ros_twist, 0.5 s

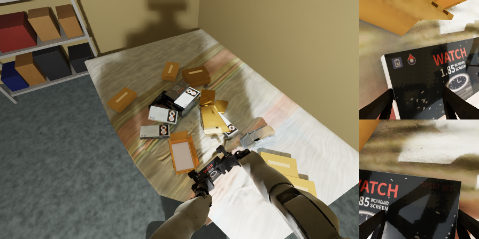R 586 -178 37, 19 49 -85, 74 -64 -21, 78. L 487 -74 41, 66 -15 -73, 36 -79 49, 57. Base. Camera 159 58 1045, 60 0 -80, 0 -100 0

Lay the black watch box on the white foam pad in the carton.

right_twist: {linear: {x: -0.025, y: 0.006, z: -0.008}, angular: {x: -0.01, y: 0.01, z: -0.02}}
right_gripper: {position: 0.078}
left_twist: {linear: {x: 0.011, y: -0.011, z: 0.005}, angular: {x: 0.02, y: 0.02, z: 0.01}}
left_gripper: {position: 0.056}
cmd_vel: {linear: {x: 0.000, y: 0.000}, angular: {z: 0.000}}
